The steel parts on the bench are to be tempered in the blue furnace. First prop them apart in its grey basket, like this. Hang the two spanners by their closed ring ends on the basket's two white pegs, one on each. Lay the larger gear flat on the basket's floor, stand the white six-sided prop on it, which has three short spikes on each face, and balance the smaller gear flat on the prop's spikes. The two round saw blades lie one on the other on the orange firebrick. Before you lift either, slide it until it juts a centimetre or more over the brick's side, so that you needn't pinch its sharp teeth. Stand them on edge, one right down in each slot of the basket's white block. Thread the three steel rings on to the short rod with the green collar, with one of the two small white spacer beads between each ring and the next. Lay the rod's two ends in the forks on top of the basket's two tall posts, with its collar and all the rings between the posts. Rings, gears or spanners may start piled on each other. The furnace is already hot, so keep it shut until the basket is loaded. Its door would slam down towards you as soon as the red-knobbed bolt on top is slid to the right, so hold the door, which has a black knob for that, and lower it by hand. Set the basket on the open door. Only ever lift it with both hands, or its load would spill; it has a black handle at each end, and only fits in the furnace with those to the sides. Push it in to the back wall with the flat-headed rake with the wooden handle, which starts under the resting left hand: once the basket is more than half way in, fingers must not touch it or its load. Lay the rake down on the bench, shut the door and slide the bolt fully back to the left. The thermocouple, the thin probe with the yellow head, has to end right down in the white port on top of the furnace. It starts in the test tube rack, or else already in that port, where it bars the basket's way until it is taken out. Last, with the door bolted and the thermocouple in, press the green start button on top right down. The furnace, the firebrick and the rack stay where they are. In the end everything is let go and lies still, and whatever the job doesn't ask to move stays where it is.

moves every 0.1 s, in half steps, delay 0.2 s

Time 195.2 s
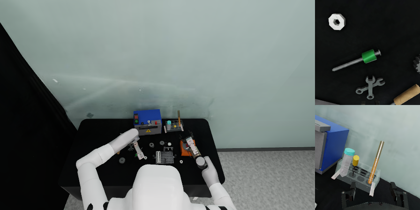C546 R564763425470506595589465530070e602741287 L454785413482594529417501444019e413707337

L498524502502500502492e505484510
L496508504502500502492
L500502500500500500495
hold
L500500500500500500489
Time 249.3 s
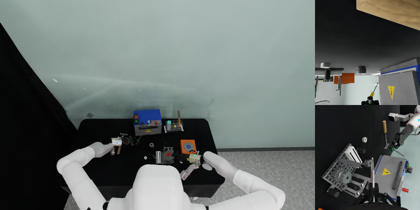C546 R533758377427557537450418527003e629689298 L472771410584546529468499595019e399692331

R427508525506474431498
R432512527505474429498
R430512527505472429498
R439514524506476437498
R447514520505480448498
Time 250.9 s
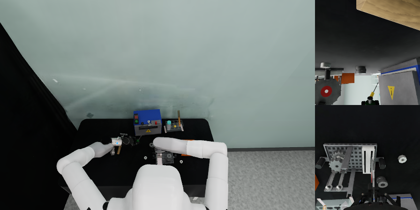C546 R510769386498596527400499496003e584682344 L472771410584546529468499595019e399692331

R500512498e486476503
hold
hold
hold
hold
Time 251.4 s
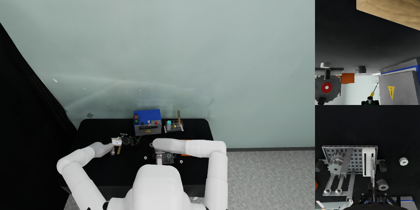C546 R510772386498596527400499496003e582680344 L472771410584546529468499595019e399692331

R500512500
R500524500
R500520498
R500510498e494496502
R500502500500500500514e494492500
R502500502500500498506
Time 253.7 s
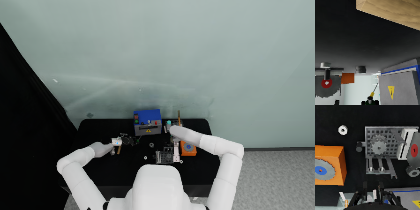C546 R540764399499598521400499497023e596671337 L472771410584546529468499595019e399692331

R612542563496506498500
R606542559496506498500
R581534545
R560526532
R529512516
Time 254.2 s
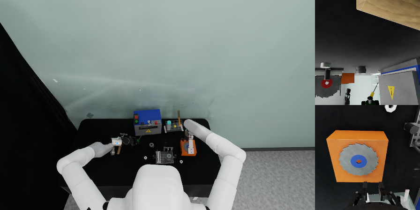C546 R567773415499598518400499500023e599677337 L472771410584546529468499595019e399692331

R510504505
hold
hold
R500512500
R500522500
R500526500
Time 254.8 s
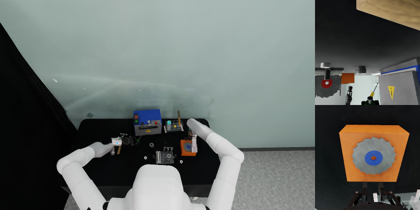C546 R572776418499598518400499501023e598680338 L472771410584546529468499595019e399692331

R502526500
R502516500
R502506500
R500500494
R499500484
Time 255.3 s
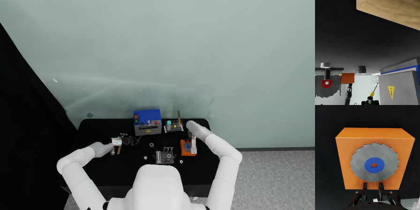C546 R572780417499598518400499501023e597683338 L472771410584546529468499595019e399692331

R500500472
R502500466
R502500464
R500500464
R499500478
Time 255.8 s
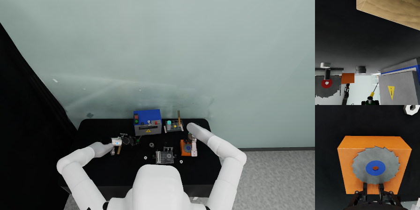C546 R572780412500598518400499501023e601681336 L472771410584546529468499595019e399692331

R499500492
R502476500500504504500
R502452500502506506500
R501428492517518519500
R497420480530530534500
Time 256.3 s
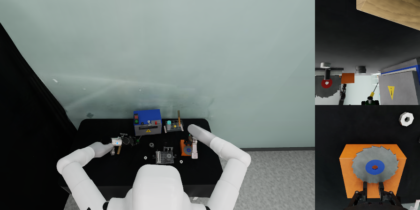C546 R572778408498598518400498502023e607679331 L472771410584546529468499595019e399692331

R502426464535538544500
R495434458539542548500
R495460456539542550500
R495484454539542550500
R499502448537542548500
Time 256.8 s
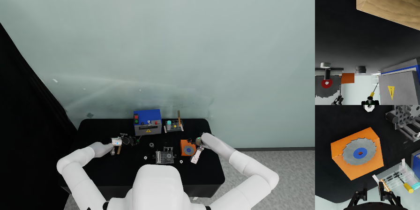C546 R572761403478584550412461526023e626678308 L472771410584546529468499595019e399692331

R498508444535542548500
R500510446535542548500
R500514446533542546500
R500542444533542546500
R496570444533540546500
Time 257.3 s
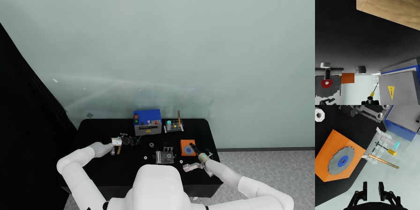C546 R572757394475545586452417530023e633686289 L472771410584546529468499595019e399692331

R496598446529538542500
R499612450531538540500e447650544
R499604456524532532500e447642516
R501592460516526525500e453618491
R500552476505512512500
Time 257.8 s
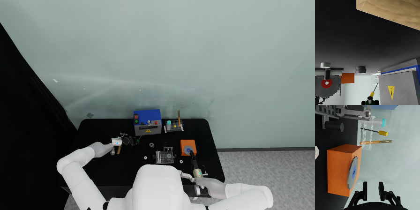C546 R572770386494511599493401511023e627703298 L472771410584546529468499595019e399692331

R502516494
hold
hold
hold
R501500512
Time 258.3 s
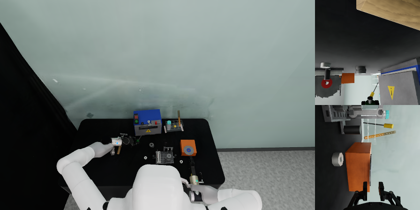C546 R572779382501507600501400507023e622717297 L472771410584546529468499595019e399692331

R500502524
R498500532
R498498532
R498498532e496508496
R498500532e496510494
R501502518
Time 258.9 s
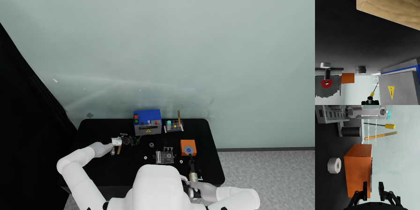C546 R571779387501507600501400507023e620717299 L472771410584546529468499595019e399692331

R500500506
R500500500498498500477
R500500500498498500477
R500498500500500500487
hold
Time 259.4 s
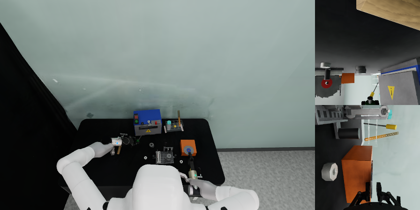C546 R571780390501507600502400507014e620719299 L472771410584546529468499595019e399692331

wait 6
R500474496
R499450492500498498498
R481424483496480500498
R462414472492464501498
R449400463486448499498
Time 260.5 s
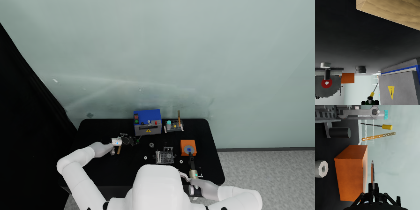C546 R570774389498509600501400509003e623713296 L472771410584546529468499595019e399692331

R437392458484436499498
R436412466484432499498
R432440472482428499498
R433464484482428497498
R433478494484428493498
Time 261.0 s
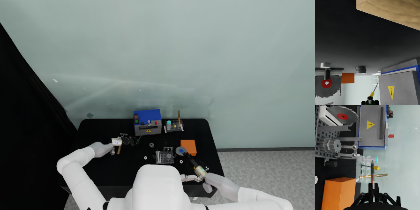C546 R555756379452524584494403524003e634689283 L472771410584546529468499595019e399692331

R432488504488442469498
R435490514496454444498
R431482515502464434498
R431480519507470429498e467514600
R431492521507472429498e444516628
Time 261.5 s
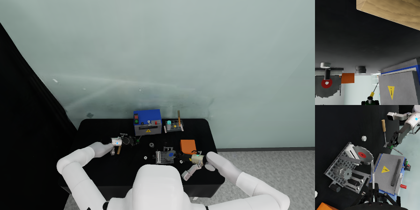C546 R537755375428558538450418528003e631688294 L472771410584546529468499595019e399692331

R430506527508472431498
R430530535505472429498
R433548543505472427498
R442552540504476438498
R452546533503480448498
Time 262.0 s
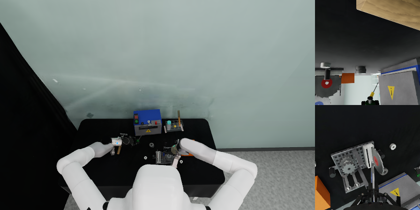C546 R522760381472592527406468509003e613690325 L472771410584546529468499595019e399692331

R475542522502490470498e411472548
R485538511503496488498e451470523
R505520510504500494498
R502504506
R500496506
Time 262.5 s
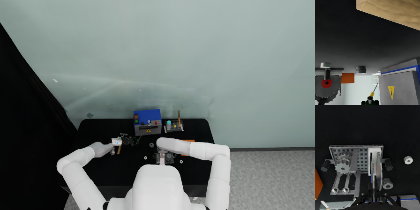C546 R514771385498596527400498497003e588686342 L472771410584546529468499595019e399692331

R500498506
R500498504
R500498504
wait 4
R500506502
R500512502500498500498
R500516498
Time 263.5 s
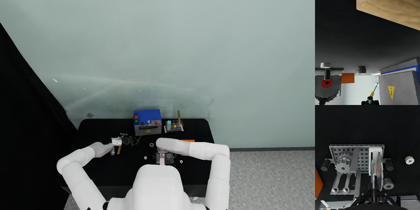C546 R514771386498596528400499497003e587685342 L472771410584546529468499595019e399692331

R500518496e488480505
R500512496e490478505
hold
hold
hold
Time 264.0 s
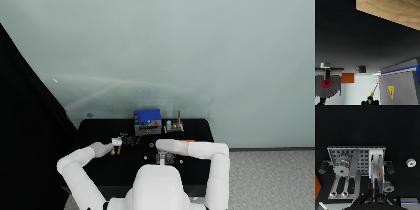C546 R514774386498596528400499496003e586683343 L472771410584546529468499595019e399692331

hold
R500512498
R500522500
R500518500
R500508498
R500502500500500500514
R500502500500500500506
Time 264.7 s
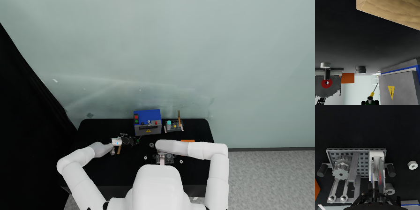C546 R514777386498596527400499496003e586684343 L472771410584546529468499595019e399692331

hold
hold
hold
hold
hold
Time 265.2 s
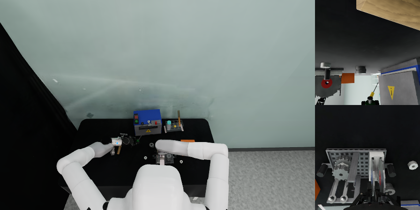C546 R514777386498596527400499496007e585684343 L472771410584546529468499595019e399692331

R504486500
R508470499
R510444499e510448495
R508430497e510434493
R498440524514490501540
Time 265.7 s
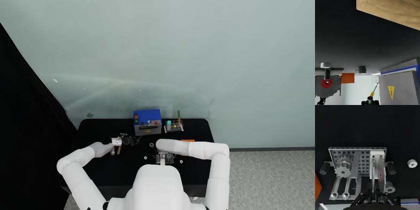C546 R515773386498596527400499497007e586683343 L472771410584546529468499595019e399692331

R489460545524482502540
R464510566522480503530
R443548584520482501511
R439572580516486499500
R445574572512488501500
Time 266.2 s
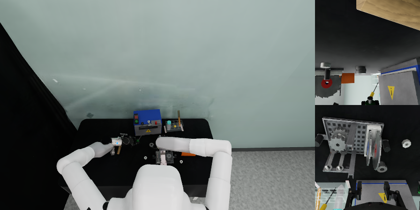C546 R510765397491591541401498484046e585676343 L472771410584546529468499595019e399692331

R459558553508492501500
R474542536506496500500
R487520517
R498508504
hold
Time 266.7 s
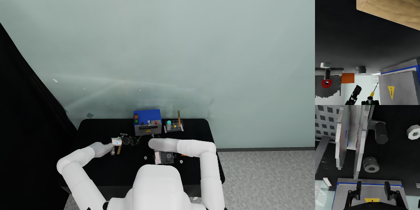C546 R498779412487586548403499476048e570686347 L472771410584546529468499595019e399692331

hold
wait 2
R500528504
R499554512
R499554510
R499540508
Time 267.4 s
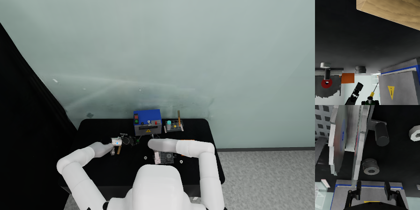C546 R498782413486586549403499475048e568688347 L472771410584546529468499595019e399692331

R500520506
R502508502
R500500502500500500460
R500500502500500500460
R500500500500500498464e504510498
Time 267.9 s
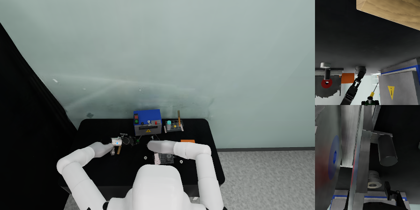C546 R497789414487587548403499476042e565693346 L472771410584546529468499595019e399692331

R500500500500500498466
R500500500498502502466
R502500500500500500466
R502476500
R502452500500498500490
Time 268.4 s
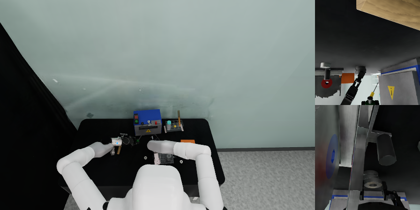C546 R497789414487587548403499476035e566693346 L472771410584546529468499595019e399692331

R502416506499490516490
R505398508498482528490
R501382512496476534490
R487370509497472540490
R469370512497472540490
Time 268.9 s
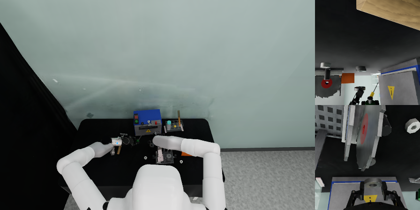C546 R497774414471585543407485466035e576685346 L472771410584546529468499595019e399692331

R455380513497474538490
R439418512498482528490e494506502
R439454512501490518490e475516510
R446494498499494510490
R468516496
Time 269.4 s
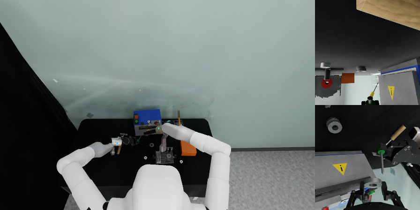C546 R486748415438573530425457449035e585680343 L472771410584546529468499595019e399692331

R486514499
R496506500
hold
hold
hold
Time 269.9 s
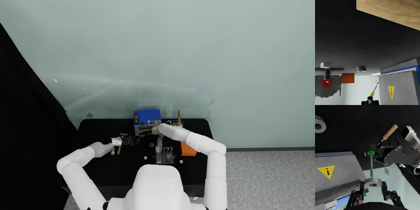C546 R480749414435571528427455448035e581682345 L472771410584546529468499595019e399692331

hold
hold
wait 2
R496508498502500502490
R494514496
R488524493
